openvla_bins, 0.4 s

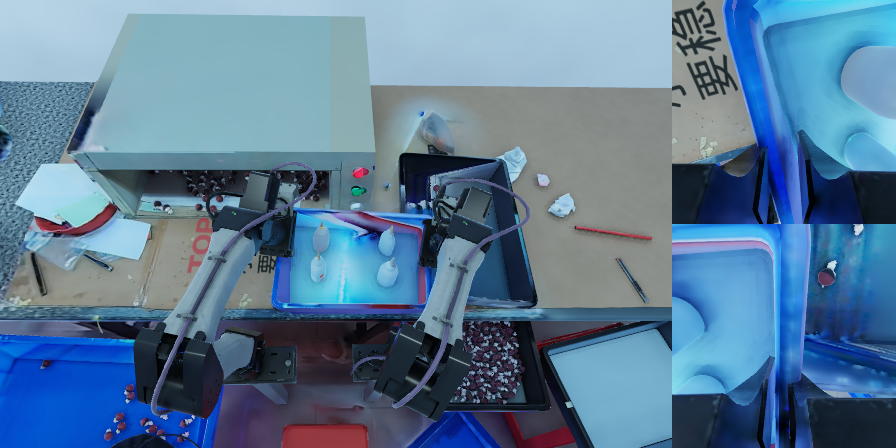R 199 84 868, -12 9 99, 98 20 10, 9. L -111 60 867, 25 10 96, 96 10 -26, 19. Camera 926, 2 -50 -87

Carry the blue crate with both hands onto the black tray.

200 130 129 127 130 132 0 198 126 132 129 129 132 0
